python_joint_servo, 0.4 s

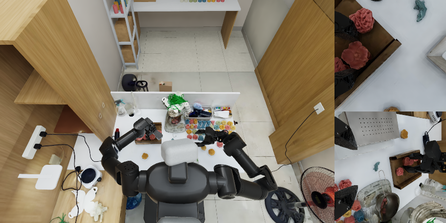R joints 4 -57 4 -135 -21 41 53, 369 -145 197, 24 70 -67, 97 -24 9, 72. L joints -50 46 -66 -96 -32 3 -83, 442 199 48, 0 0 -100, -72 70 0, 53. Camera -144 30 1395, 53 3 -85, 2 -100 -2
right.servo_j([0.066, -0.989, 0.063, -2.364, -0.365, 0.714, 0.926])
right.gripper.move(0.072)
left.servo_j([-0.868, 0.801, -1.160, -1.672, -0.553, 0.054, -1.446])
left.gripper.move(0.053)

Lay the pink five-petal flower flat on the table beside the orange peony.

right.servo_j([-0.561, -0.883, 0.551, -2.281, -0.240, 0.968, 1.130])
right.gripper.move(0.073)
left.servo_j([-0.906, 0.835, -1.120, -1.770, -0.501, 0.043, -1.510])
left.gripper.move(0.034)
